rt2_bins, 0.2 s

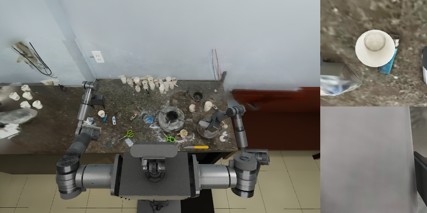R 438 -390 88, 12 26 -96, 91 -42 0, 54. L 593 494 112, 1 0 -100, 0 -100 0, 80. Camera -126 -24 1315, 52 1 -86, 0 -100 -1

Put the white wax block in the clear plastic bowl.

0 128 127 117 128 128 128 211 128 128 128 128 128 128 0
